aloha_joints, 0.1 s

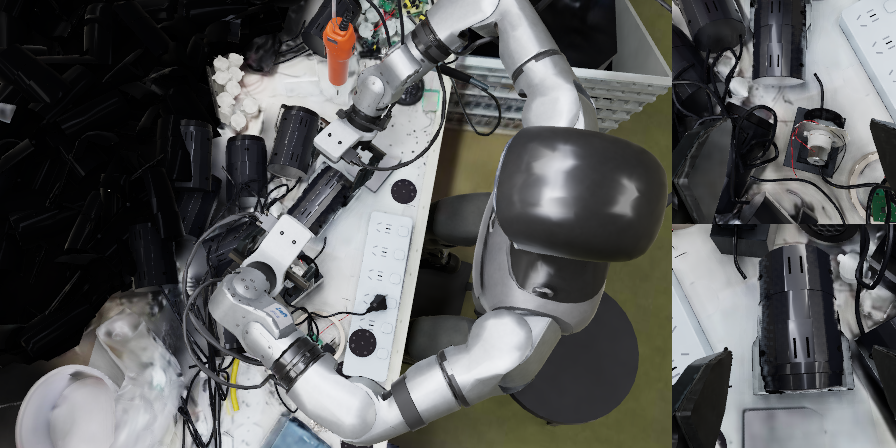R joints -66 -65 90 -1 66 9 20, 276 -89 95, 22 63 -75, 91 -41 -8, 79. L joints -74 53 -62 21 -22 1 -75, 305 69 167, -13 -58 -81, -93 35 -10, 79. Camera 190 208 1061, 6 -22 -97, -96 -27 0
[-1.285, 0.931, -1.088, 0.365, -0.392, 0.011, -1.302, 0.99, -1.155, -1.126, 1.572, -0.014, 1.154, 0.149, 0.348, 0.99]

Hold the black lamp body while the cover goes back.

done
